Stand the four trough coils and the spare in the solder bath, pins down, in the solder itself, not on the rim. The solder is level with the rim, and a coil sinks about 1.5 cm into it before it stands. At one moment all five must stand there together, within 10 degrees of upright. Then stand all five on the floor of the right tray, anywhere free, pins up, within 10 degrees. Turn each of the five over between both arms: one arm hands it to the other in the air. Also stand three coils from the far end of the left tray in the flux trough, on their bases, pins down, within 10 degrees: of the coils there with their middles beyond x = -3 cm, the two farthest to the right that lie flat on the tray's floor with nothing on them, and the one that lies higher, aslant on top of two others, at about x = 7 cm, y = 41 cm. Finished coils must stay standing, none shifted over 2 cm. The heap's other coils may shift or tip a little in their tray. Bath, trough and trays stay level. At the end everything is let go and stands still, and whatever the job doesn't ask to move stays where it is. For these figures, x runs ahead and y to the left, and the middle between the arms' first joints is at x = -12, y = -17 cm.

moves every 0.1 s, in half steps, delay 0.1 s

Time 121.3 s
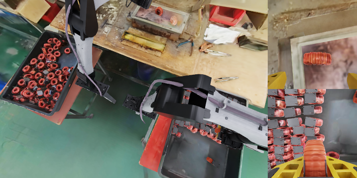C575 R593626233515599494458501409019 L513623421539573556582500443075

R463538343510542517490 L502502490
R444542350512540516490 L502500490
R435546356513540514490 L502500490
R434560381512534512490 L502500490
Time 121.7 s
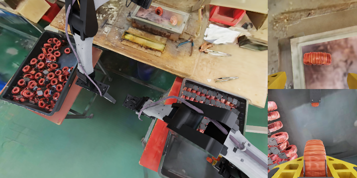C575 R587633206505600496434501424019 L513623421539573556582500443075

R439572402511526510490 L502500490
R456590443510516508490 L502500490
R472604469509508505490 L502498490
R477602498509502505490 L501494493
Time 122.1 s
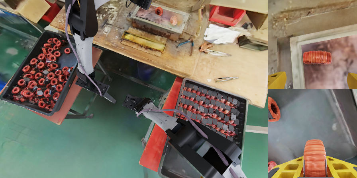C575 R579643190500600500423500436019 L513624421539573556582500443075

R473604519513498509490 L502488495
R473580522513498509490 L501486497
R473558519512498508490 L501486497
R482528513508498503490 L501486497
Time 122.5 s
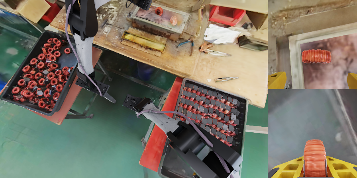C575 R578657188500600501422500437019 L513624421539574555582500442075

R488510508505498502490 L501484497
R487508510505498502490 L501486497
R486510509 L501484497
R486510509505498502490 L501484497
R487510510505498502490 L501486497
R487510510505498502490 L501486497
R487510510505498502490 L501486497
R487510510505498502490 L501486497
R487510510505498502490 L501486497
R486508509 L501486497
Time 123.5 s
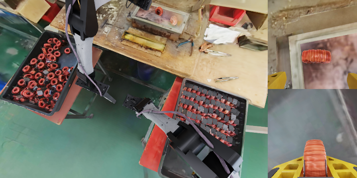C575 R578658188499600501422500437019 L513624421539574555582500442075

R489504505 L501486497
R495500503 L501486497
R496500502 L501486497
R497500503 L501488497
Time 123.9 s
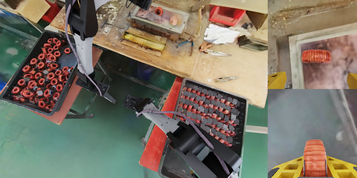C575 R577659189498600502422500437019 L513624421539573556582500442075

R497500503 L501492497
R497500503
R497500503
R497500503
hold
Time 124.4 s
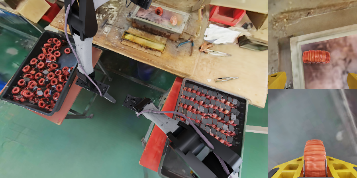C575 R577659189498600503423500437019 L513623421539573556582500442075

hold
R500496500
R500496500
R500496500
R500496500
R502496499
R502494499
R502506499 L502508504
R502518499 L502518508
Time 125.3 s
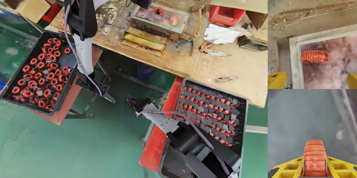C575 R576660189498600503423500437019 L513622420540573556582500442075

R500530500 L507528515
R499536503 L510540522
R499534503 L516556530
R497532503 L522574538
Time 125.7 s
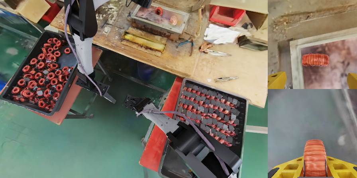C575 R577663189499600501423500437019 L514622421541571557581500442075

R498528505 L522578538493498503500
R498526505 L520566535
R498522505 L515542528
R497522503 L513528523
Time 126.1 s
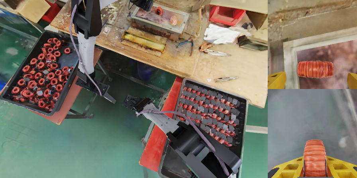C575 R577664189500600501423500437019 L516629425540573556581500442075

R497522503 L509528520
R498522505 L508532518
R498522505 L510532517
R498522505 L508534518
R498522505 L508534518
R500522504 L508534518
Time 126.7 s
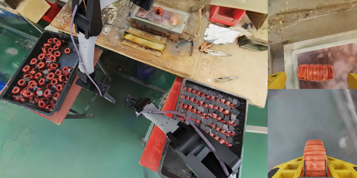C575 R576664189500600501423500437019 L516628425540572556581500442075

R499520503 L508534518
R499510503 L508534518
R501504502 L508536518
L508536516
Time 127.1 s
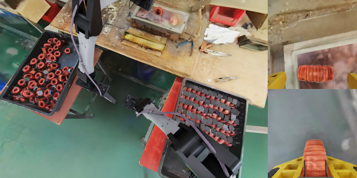C575 R576667189499600503423500437019 L516628425540572556581500442075

L508536516
L508534516
L508534516
L508534516
L508534516
L508534516
L506532513
L502520508
L501504506
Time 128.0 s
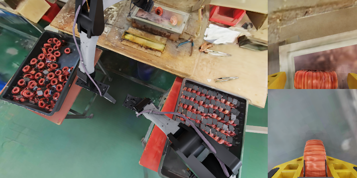C575 R576667189499600503423500437019 L517633427540574555581500442075

L501494506
L500494504
L500496504
L500496504
L500496504
L500498504
L500498504
L500498504
L500498504
L500498504
L499498503
hold
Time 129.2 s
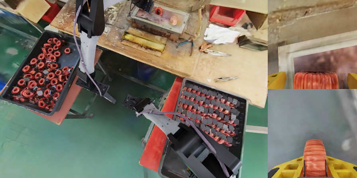C575 R576667189498600503423500437019 L517633427540573555581500442075

hold
hold
R500500500500500500524 L498500501500500500460
R499500498500500500524 L498500501500500500460
R500500500500500500518 L498500501500500500460
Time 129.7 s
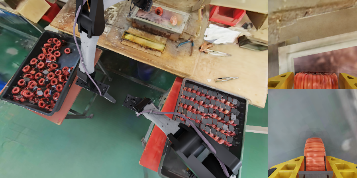C575 R576667189498600503423500437033 L518633427540573555581500442052

L498502501500500500460
L498500501500500500460
L498500501500500500460
hold
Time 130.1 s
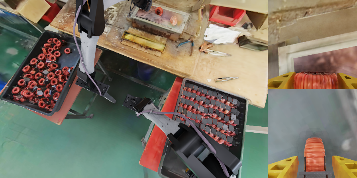C575 R576667189498600503423500437042 L518633427540573555581499442050

hold
R502488499
R502476499
R503444497 L500494500
R507414490 L500488500
R518376481492498493500 L496462491
R522350481489498490500 L492436484
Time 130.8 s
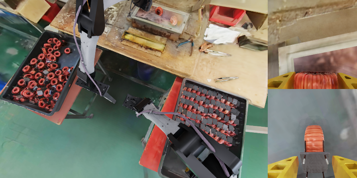C575 R574664191495600507423500437042 L518633427540573555581499442050

R533342505485492487500 L484400461
R546340527482486484500 L478362442506500495490
R564358572480474481500 L484348417501500484490
R577380603478464477500 L493344400498498472490
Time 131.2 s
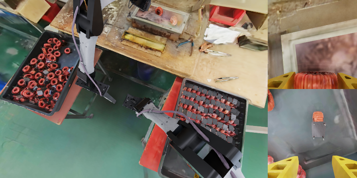C575 R578644194496600506425500433042 L514627421537578551582499442050

R569404634481458478500 L519396383474496457490
R555424651484456479500 L539458376447496447490
R537438657486456480500 L557502372420496442490
R526444660487454477500 L566516366403496439490
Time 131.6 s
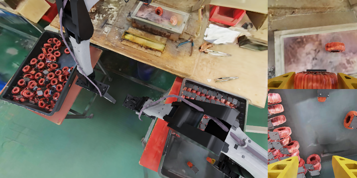C575 R589632213504600498441501419042 L517610409550573547581481444050

R509448661489454476500 L568498361395494441490
R496452663489454476500 L564486358390494443490
R478460662493452475500 L554472356382494451490
R466466659494452472500 L545466355379496457490
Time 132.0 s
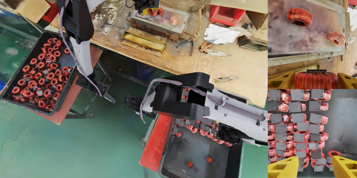C575 R592627244517598496471501404042 L527614391571570510569433474050

R445476653496450473500 L531446353375502463490
R436482651498448472500 L521432349370508468490
R428490644506444480500 L508416360379512472490
R428496639514438487500 L496408367388516477490
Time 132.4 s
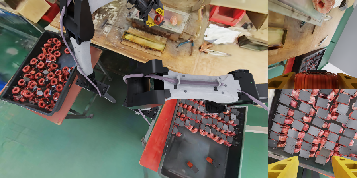C575 R583625271531595502502501400042 L533611374582551475556420521050

R430494638528430498500 L488410393412516481490
R430490643539420508500 L483414415435516484490
R425472647552412518500 L491446451464508493490
R417460653559406523500 L500480476483502501490
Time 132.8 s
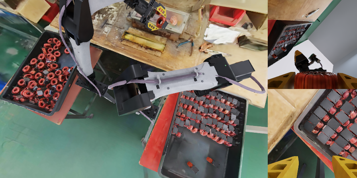C575 R572626293524594526537515408042 L533604363584531455553432551050

R418432655571404520500 L499490483491502504490
R418406657584406514500 L499490483
R416382647594414512500 L499490487
R415366639603420512500 L499490489
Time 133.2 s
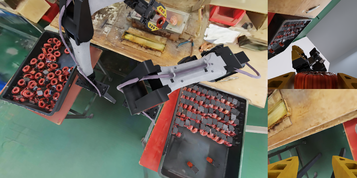C575 R559621314489581557566549443042 L533604362583530453554436555050

R423362624603434512500 L499490489
R432360611599446509500 L499490489
R438382595582460506500 L500490491
R439402583566472505500 L502490490
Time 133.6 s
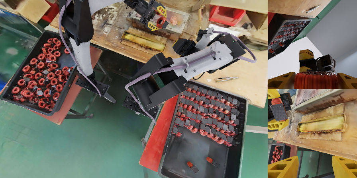C575 R548606333460548578571570493042 L533604362583530453554436555050

R443430566543482507500 L503492492
R433454546521490517500 L501494493
R442466527508494518500 L501494493
R453472513502496519500 L501494493
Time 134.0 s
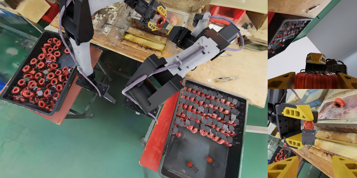C575 R542599345453530583574565518042 L533604362583530453554436555050

R478488504497502517500 L501494493
R495502498494504511500 L501496493
R496500495494504507500 L501496493
R496494495 L501496493
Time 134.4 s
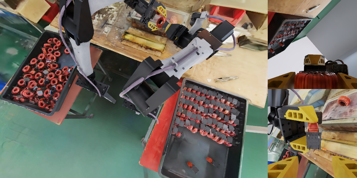C575 R540599347452528583569570516042 L533604362583530453554436555050

R496494495 L501496493
R494494496 L501496493
R494494496 L499496494
R494494496 L500496496
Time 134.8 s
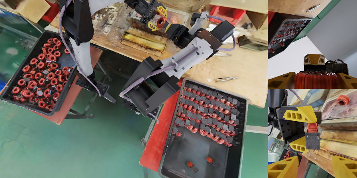C575 R540600347452529583568572514042 L534604361583530452554436554050

R494492496 L498496496
R494492496 L498496496
R494492496 L498496496
R494492496 L498496496
R494492496 L498496496
R494492496 L498496496
R497492497 L498496496
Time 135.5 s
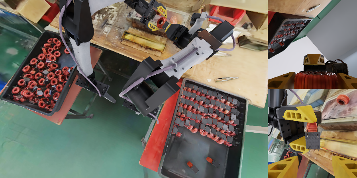C575 R540600347452529583568572514042 L534604361583530452554436554050

R497496499 L498496496
L499496498
L499496498
L499496498
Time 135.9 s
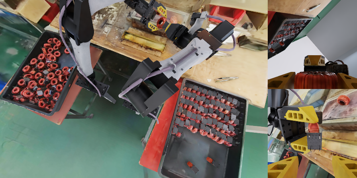C575 R540599347453529583569571514042 L534604361583530452554436554050

L499496498
L499496498
L499496498
L499496498
L499496498
R488504521500500500513 L500498500
R477512541501500502513 L500502500
R465522558496500506506
R461532564489504514500
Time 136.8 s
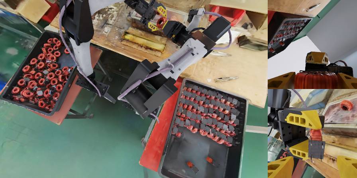C575 R538599350453527584572567519054 L533603361583529452554436554050

R472530553487506515500
R483530539485508516500
R498528525485508511500
R501526517488506508500
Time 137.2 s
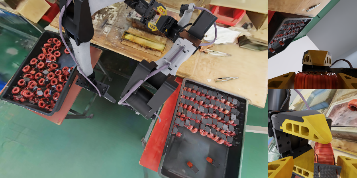C575 R532601359451526583570568520055 L533603361583529452554436554050

R506522513492506506500
R506520513493504503500
R505520511495502503500
R504518509
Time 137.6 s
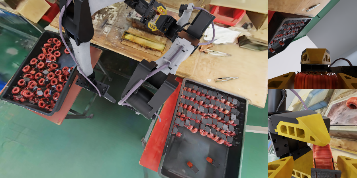C575 R531602360452527583569571516055 L534603361583529452554436554050

R504518509
R504518509
R506518508
R506518508
R506518508
R506518508
R506518508
R506518508
R505514506
R502508504
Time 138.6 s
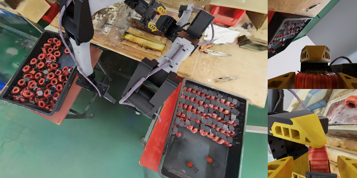C575 R532603361452528583568571515055 L533604361583529452554436554050

R501504502
hold
hold
R501502502500500500460
R501502502498500501460
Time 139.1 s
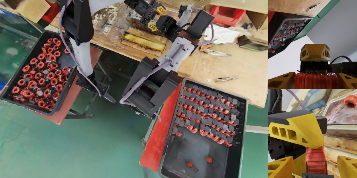C575 R532604361452529583568571515044 L533604361583529452554436554050

R500502500498500501468
R498502501500500500481
R500502500500500500482
R500504500498502501482
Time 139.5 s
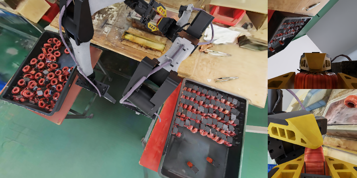C575 R532603361452528583568572515020 L533603361583528451554436555050

hold
hold
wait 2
L501500502502498504527
L501500502501498502527
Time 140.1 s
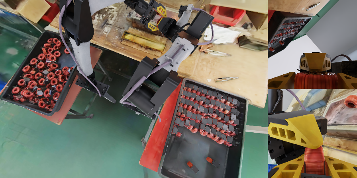C575 R532604361452528583568572515020 L533604361583528451554436554051

L501500502501498502522
R500490500 L497498503
R500488496 L487496510
R501486493 L478492515
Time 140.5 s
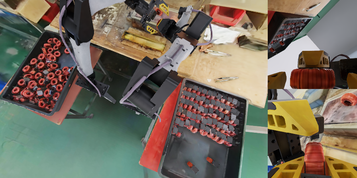C575 R532605361454530583568572512020 L534604361582529451554436554075

R514482478 L462486528503500501500
R525476464505498496490 L450476543510500498500
R553472447502508490490 L454494559531502495500
R576464440502518481490 L463516559548506495500
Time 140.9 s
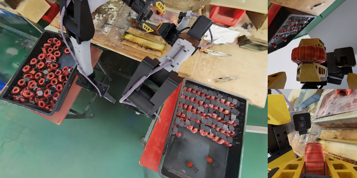C575 R532609358453534581565576506019 L529602361580532450558442557075

R604474434495536469490 L486546555575514505500
R619490429481548460490 L497570556594518513500
R629510412465560459490 L504580566608518523500
R634522398455566461490 L510584575615518528500
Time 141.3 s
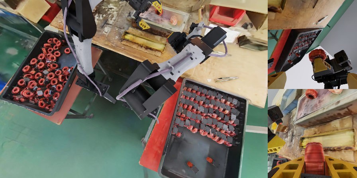C575 R548613345473549583567572480019 L526607369577549460561426528075

R627524379450568464490 L511570585615518535500
R618524364446568465490 L504558595615516539500
R602520349444566469490 L498536609619512542500
R590518337441566472490 L497520618620508544500
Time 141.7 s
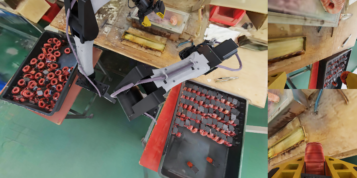C575 R563620329504570571561555443019 L530615376568572484570430484075

R569514325437564478490 L491498619617504547500
R555512318437564483490 L486482617614498551500
R550500318440562490490 L483490607595494548500
R552490322445560495490 L480506595577490543500
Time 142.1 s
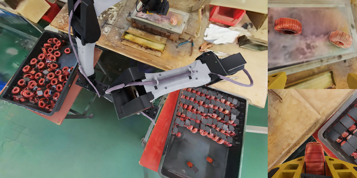C575 R573626300530589534535523409019 L534616393554578532577469444075

R566480328458560504490 L482536579550490536500
R587470336471558509490 L485572562528490531500
R589478335484556514490 L487582543510492526500
R583484336492554517490 L489572529503494521500
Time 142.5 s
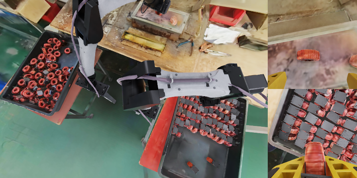C575 R583627273528596505502504400019 L535617403545571554580494441075

R567494335497550517490 L488538521503494512500
R556500335499546516490 L488512517504496505500
R537510333500544515490 L488508512502496504500
R523518331502544514490 L485510511501496506500
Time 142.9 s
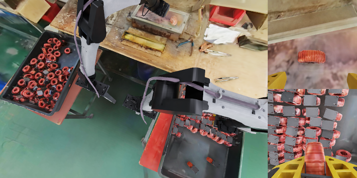C575 R593629246514599498471502404019 L536622405542572555581498441075

R506526332504542514490 L485510511501496506500
R493532333506540513490 L485510511501496506500
R484546357505534511490 L485510511500496504500
R482560380503526507490 L485508511500496504500
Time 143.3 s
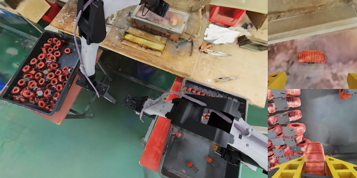C575 R593636220502600500446501416019 L536622405542572555581498441075

R486578423504516505490 L488508508500496504500
R493588448501508502490 L488508508
R491586476 L488506508
R481586493505500506490 L488506508502496504500
